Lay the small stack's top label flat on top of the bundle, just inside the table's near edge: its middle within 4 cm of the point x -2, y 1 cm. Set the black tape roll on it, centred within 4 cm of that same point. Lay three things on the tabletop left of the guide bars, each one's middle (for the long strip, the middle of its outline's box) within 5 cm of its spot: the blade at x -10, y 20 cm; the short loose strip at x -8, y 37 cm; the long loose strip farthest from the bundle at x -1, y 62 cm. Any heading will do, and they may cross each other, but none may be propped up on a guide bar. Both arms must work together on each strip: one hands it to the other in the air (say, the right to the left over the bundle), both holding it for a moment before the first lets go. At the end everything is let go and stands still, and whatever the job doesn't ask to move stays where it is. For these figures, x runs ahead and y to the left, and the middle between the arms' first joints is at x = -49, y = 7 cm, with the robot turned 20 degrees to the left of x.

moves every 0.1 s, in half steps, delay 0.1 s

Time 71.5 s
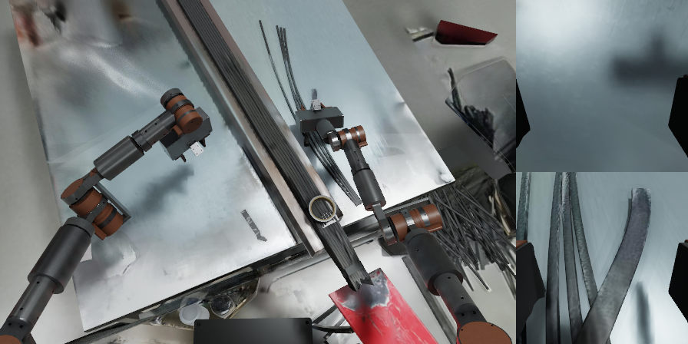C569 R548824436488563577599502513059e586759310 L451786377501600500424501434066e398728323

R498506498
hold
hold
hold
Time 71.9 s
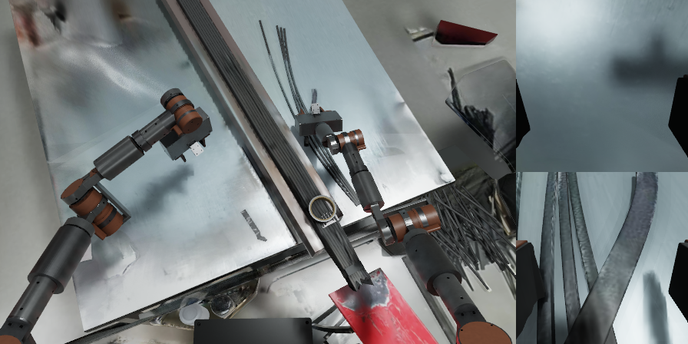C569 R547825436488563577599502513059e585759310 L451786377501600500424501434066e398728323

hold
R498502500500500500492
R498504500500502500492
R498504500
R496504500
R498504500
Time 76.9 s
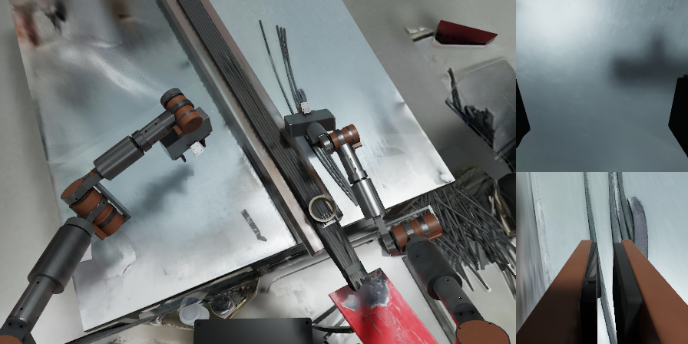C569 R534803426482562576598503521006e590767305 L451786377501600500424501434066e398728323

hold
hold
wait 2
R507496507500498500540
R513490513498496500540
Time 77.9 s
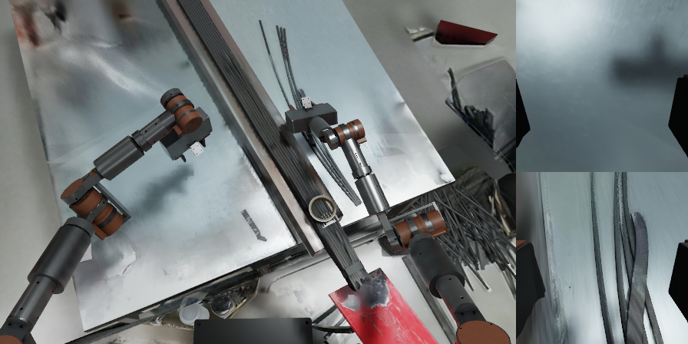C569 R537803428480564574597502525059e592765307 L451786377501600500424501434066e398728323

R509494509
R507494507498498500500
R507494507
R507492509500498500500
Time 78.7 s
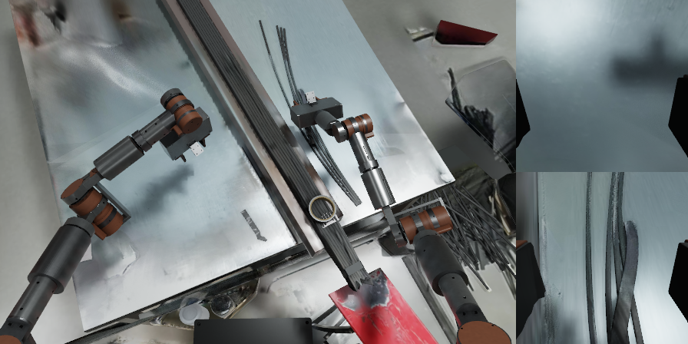C569 R540801431477564573596502528059e594762309 L451786377501600500424501434066e398728323

R504496504
R506496505
R504496504500498498500
R504496504
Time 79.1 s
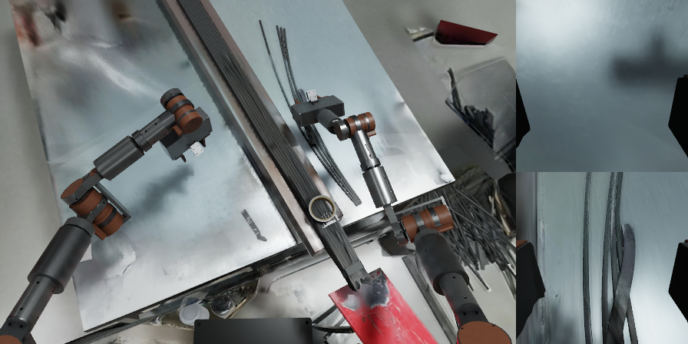C569 R540800431476564573596502529059e594761310 L451786377501600500424501434066e398728323

R504496502
R504498502
R504498504498498500500
R502498504
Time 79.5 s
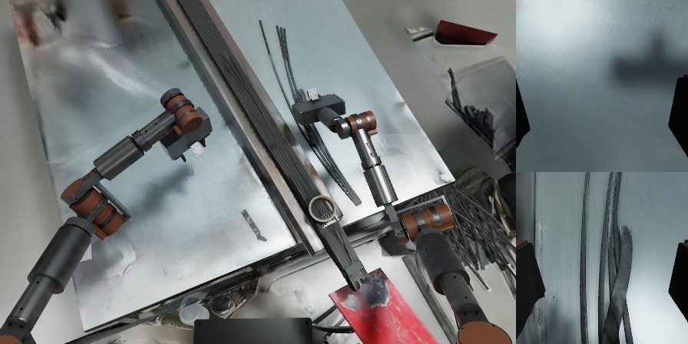C569 R541799432476565572595502530059e595760311 L451786377501600500424501434066e398728323

R504496504
R504496502
R504496504
R504496504500498500500
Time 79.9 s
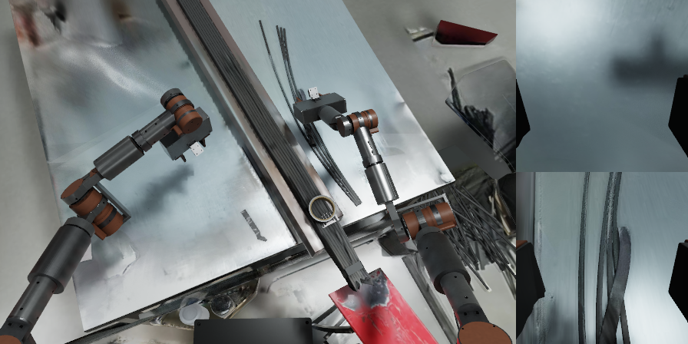C569 R542799433476565572595502530059e595759311 L451786377501600500424501434066e398728323

R504498502
hold
hold
hold
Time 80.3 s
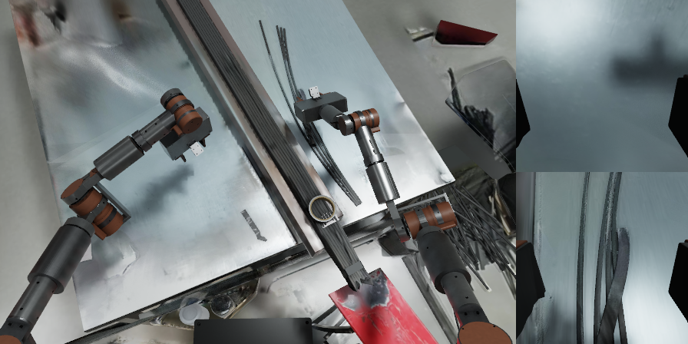C569 R542799433475565572595502531059e595759312 L451786377501600500424501434066e398728323

hold
R500510504e496500500
R497540508500498502500e488502499
R497574510e480502496
R500598504500498502500e472502496
R500602496e470502495
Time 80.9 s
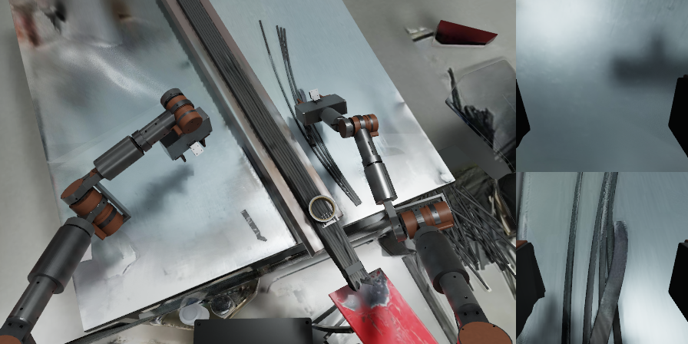C569 R543808436474564572595502532059e593758312 L451786377501600500424501434066e398728323

R503594488498502500500e474500496
R503560488e482498498
R501522494e492498499
R500504498
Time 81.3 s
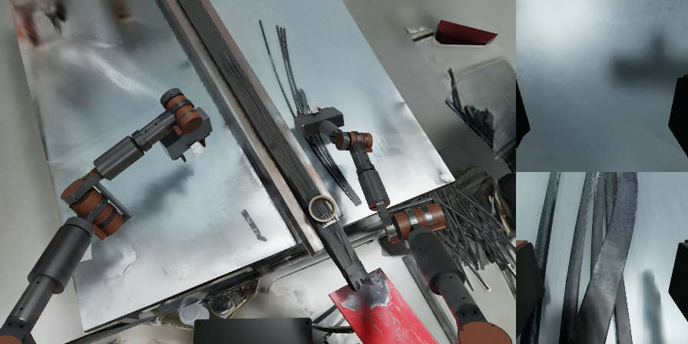C569 R544825434475565572595502532059e589759311 L451786377501600500424501434066e398728323

hold
hold
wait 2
R498502500
R498502500
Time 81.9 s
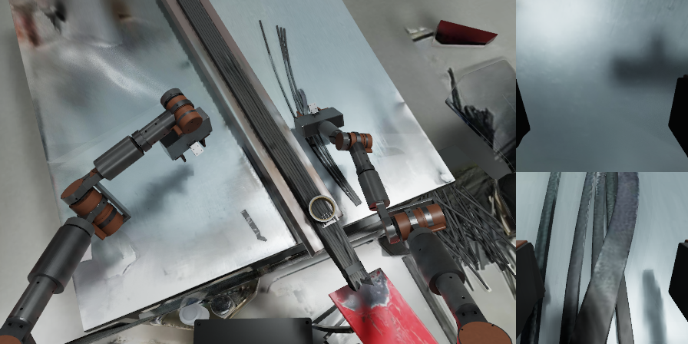C569 R544825435474564572595502532059e589759311 L451786377501600500424501434066e398728323

R498504500
R498504500
R498504500
R498504500
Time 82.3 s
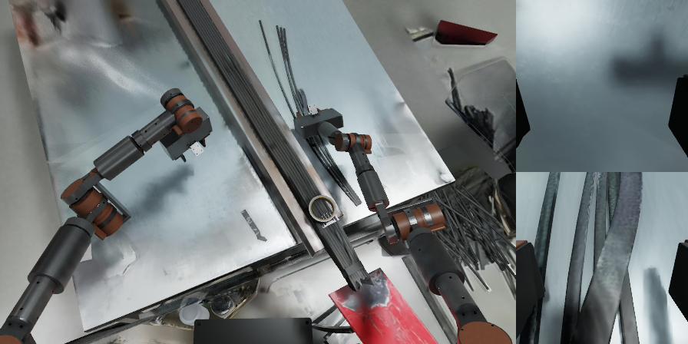C569 R544826434474565572595502532059e588759311 L451786377501600500424501434066e398728323

R500506500
R500504500
hold
R500504500
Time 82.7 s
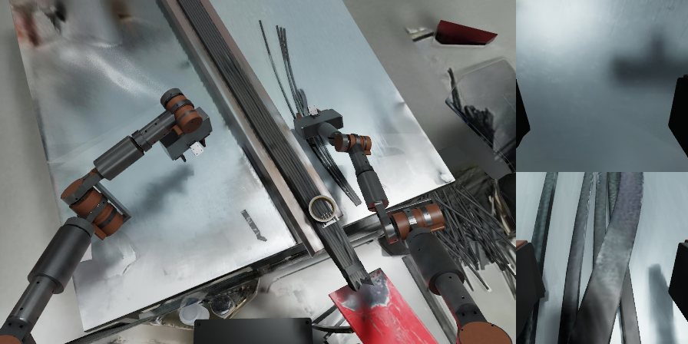C569 R544827434474565572595502532059e588758311 L451786377501600500424501434066e398728323

R500504500
R500500500
R500500500
hold
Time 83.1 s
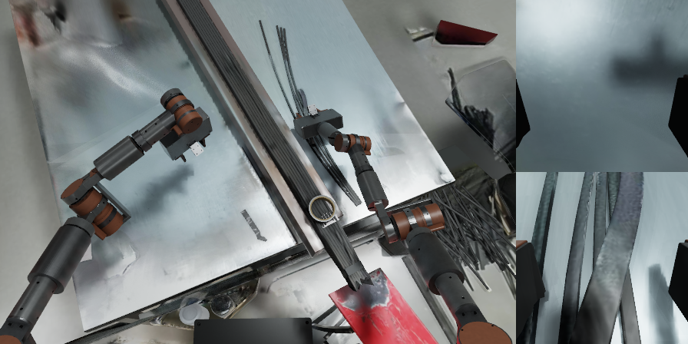C569 R544827434474565572595502532059e588758311 L451786377501600500424501434066e398728323

hold
R500498500
R500496500
hold
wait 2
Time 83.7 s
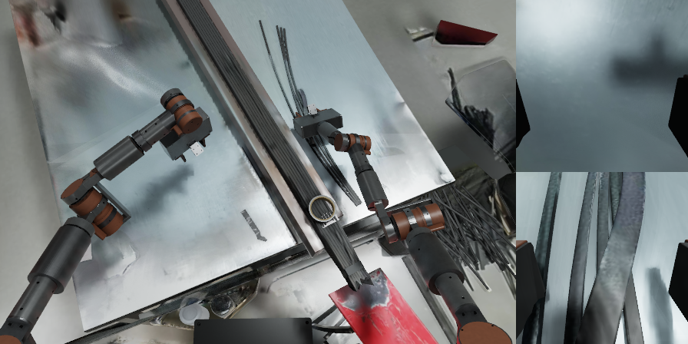C569 R543826434474565572595503532059e588758311 L451786377501600500424501434066e398728323

hold
R500498500500500500460
R500500500500500500460
R500500500500500500468
R500500500500500500483
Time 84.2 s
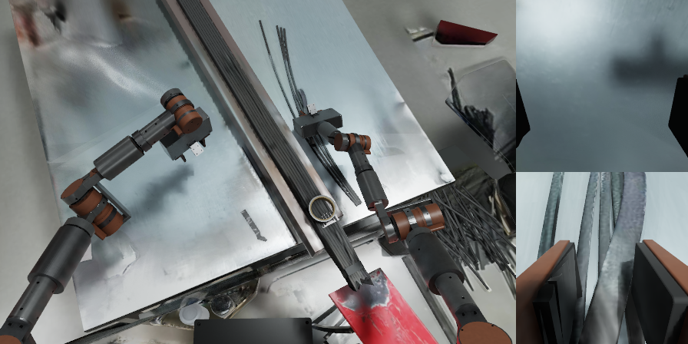C569 R543826434474564572595503532018e588758311 L451786377501600500424501434066e398728323

R500500500500500500495
hold
hold
hold
R500500500500500500504
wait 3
R494460495
R491422491
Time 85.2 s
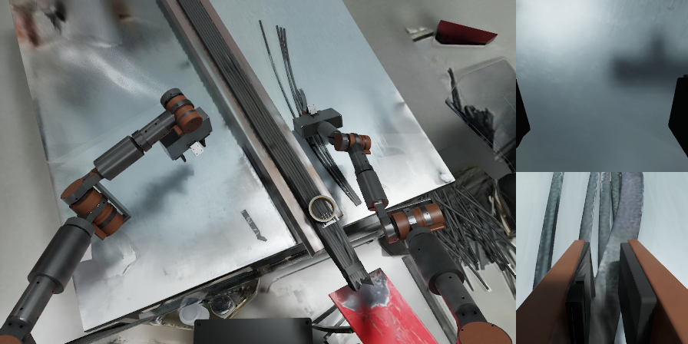C569 R542824434474565571595504532012e588759311 L451786377501600500424501434066e398728323

R487410487502496498500
R480412480502494500500
R478414480
R478414480502496498500
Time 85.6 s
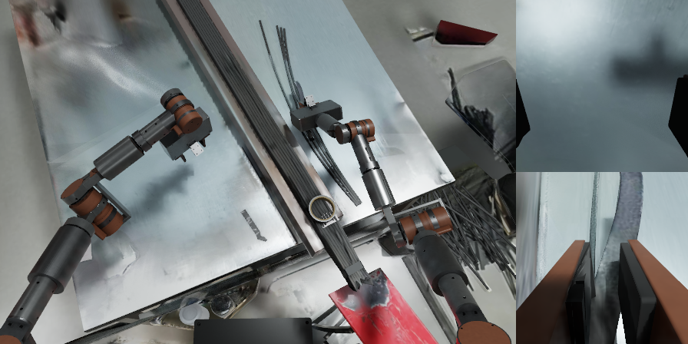C569 R538805430472564571594504534011e594762309 L451786377501600500424501434066e398728323

R476412480502494498500
R476412480500494500500
R487446491
R498484500
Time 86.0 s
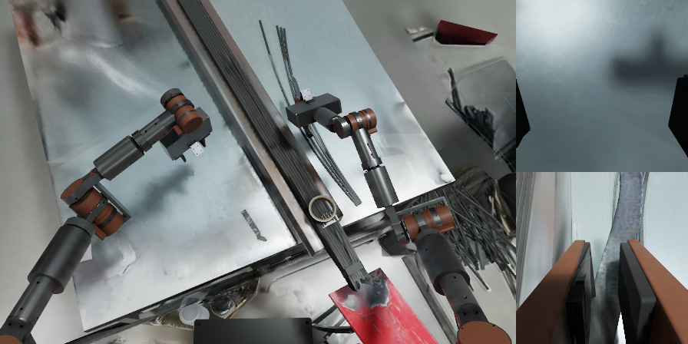C569 R533789426470565570593503537011e595761310 L451786377501600500424501434066e398728323

hold
hold
R464508479500496500500e488506495
R370528421500482498500e464520481
R271544340498464496500e435532464
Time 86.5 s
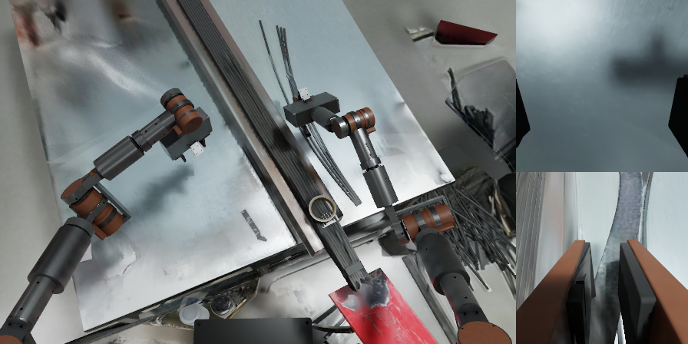C569 R523790419467565569591502542011e592762308 L451786377501600500424501434066e398728323

R219546271498452498500e418536451
R330524353500470500500e450520470
R356512351500474502500e456516470
R327508300500466502500e443518461
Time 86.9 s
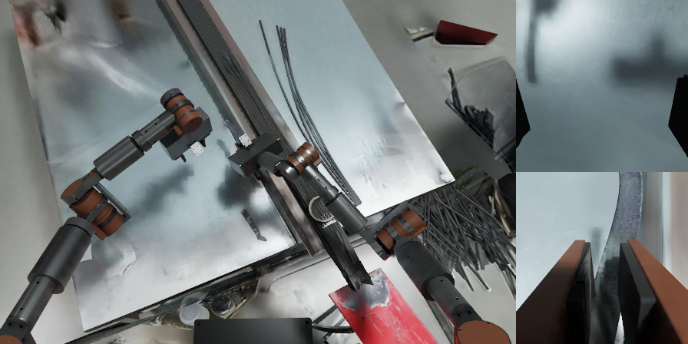C569 R483797386452566559578502562011e581767301 L451786377501600500424501434066e398728323

R362502330500470504500e455514466
R452502432500488502500e485508487
R491500487
hold
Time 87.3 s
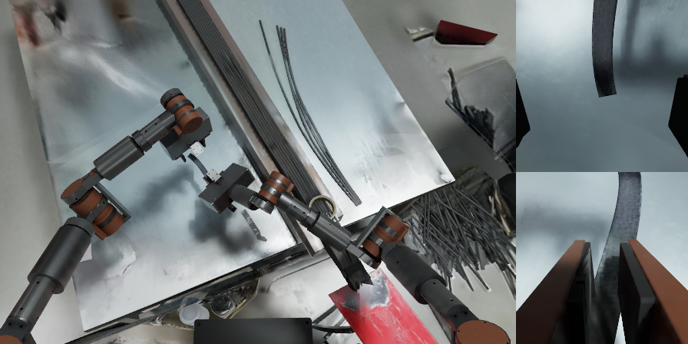C569 R462797360443565550568503573011e574769297 L451786377501600500424501434066e398729322

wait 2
L506532495e500520496
L516594479500502500500e499556486
L515608471e498564482
L504554482e499532490
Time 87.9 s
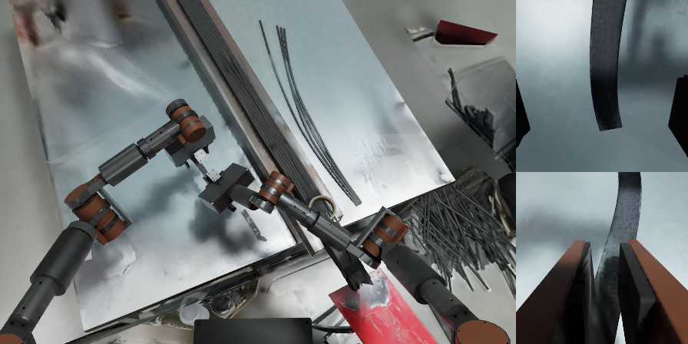C569 R462797360443565550568503573011e574769297 L453798375501600500424500435066e398734321

L500514496
hold
hold
hold
L500500500500502500460
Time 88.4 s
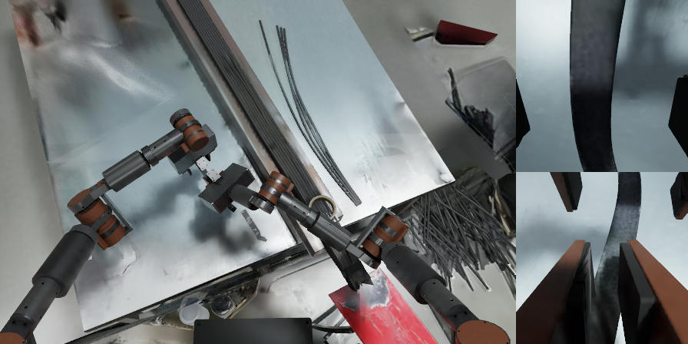C569 R462797360443565550568503573011e574769297 L453803373501600499424500435066e398738320

L500500500500502500460
L500500498500500500462
L500500500500500500477
L500500500500500500493
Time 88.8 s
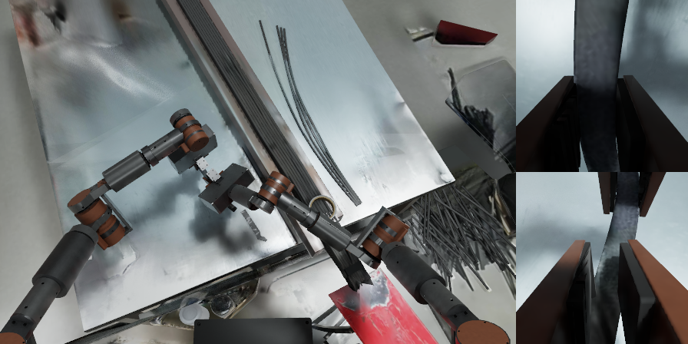C569 R462797360443565550568503573011e574769297 L454803373501600499424500435014e398738320

hold
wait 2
L500500500500500500504
hold
hold
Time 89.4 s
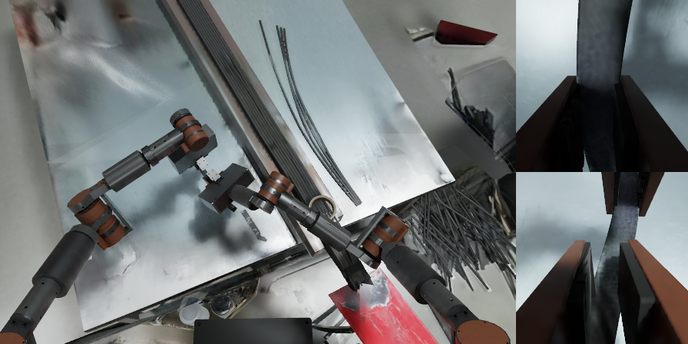C569 R462797360443565550568503573011e574769297 L454803373501600499424500435012e398738320

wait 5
R500500500500500500540
R500500500500500500540
R528468502498508498522
R554434505494514495500
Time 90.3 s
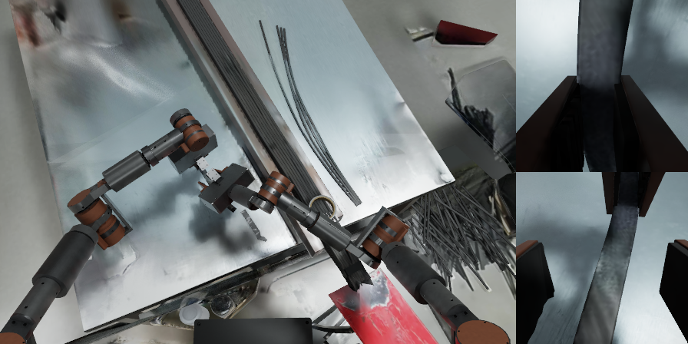C569 R464796359445566550569503572051e575768298 L454803373501600499424500435012e398738320

R573430510493518493500
R585436515491522491500
R587444514491522491500
R587440514493520491500
